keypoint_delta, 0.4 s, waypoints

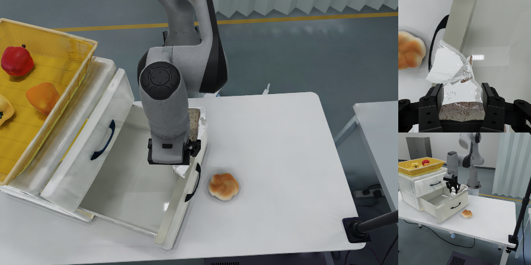R -84 658 303, -2 100 1, -100 -2 3, 43. Camera 862, -3 87 50, 100 3 0

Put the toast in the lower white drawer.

R388522478462499493544501503
